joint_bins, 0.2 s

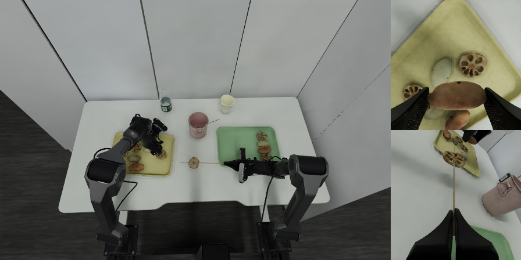R joints -5 114 -32 -81 -64 -27, 293 -135 67, 31 86 -40, 81 -2 59, 1. L joints -15 111 -78 1 57 32, 373 206 77, 6 -2 -100, -73 -68 -3, 71. Camera -96 30 1034, 50 -2 -86, -2 -100 2

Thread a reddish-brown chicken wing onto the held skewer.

128 128 128 128 128 128 0 122 123 138 127 123 151 177
